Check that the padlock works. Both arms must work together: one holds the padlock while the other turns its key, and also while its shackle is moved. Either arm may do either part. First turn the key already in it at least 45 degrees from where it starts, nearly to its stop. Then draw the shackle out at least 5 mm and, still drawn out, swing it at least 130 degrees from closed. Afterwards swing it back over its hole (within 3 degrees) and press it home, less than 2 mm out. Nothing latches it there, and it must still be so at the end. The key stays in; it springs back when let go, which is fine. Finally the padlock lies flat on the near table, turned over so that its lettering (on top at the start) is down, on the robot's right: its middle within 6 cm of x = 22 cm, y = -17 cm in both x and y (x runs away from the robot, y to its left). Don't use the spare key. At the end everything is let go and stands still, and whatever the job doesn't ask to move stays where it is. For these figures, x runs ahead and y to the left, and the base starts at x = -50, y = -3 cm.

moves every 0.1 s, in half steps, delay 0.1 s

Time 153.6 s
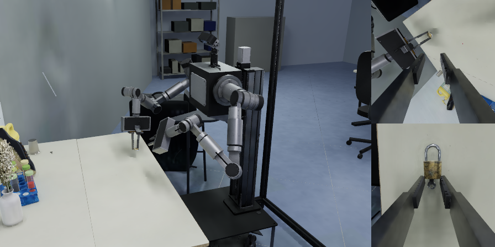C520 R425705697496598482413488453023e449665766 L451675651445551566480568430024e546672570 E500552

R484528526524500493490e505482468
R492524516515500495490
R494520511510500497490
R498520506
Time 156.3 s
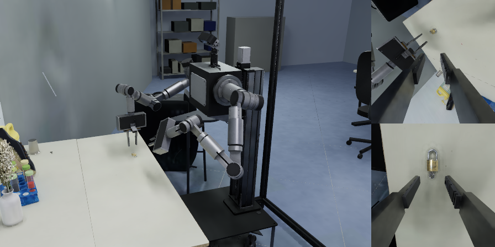C520 R421701702499600499412499452038e450657756 L451675650445551566480569430024e546671569 E500552

hold
hold
hold
hold
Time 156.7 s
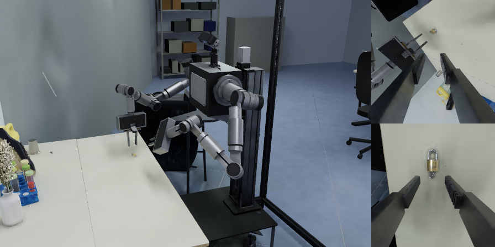C520 R421701702499600499412499452038e450657756 L451675650445551566480569430024e546671569 E500552

hold
hold
hold
hold
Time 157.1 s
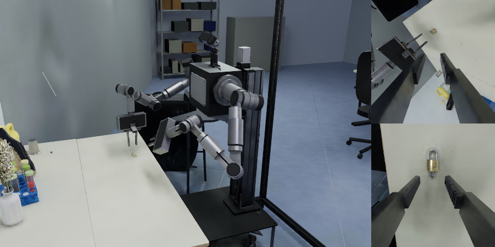C520 R421701702499600499412499452038e450657756 L451675650445551566480569430024e546671569 E500552

hold
hold
hold
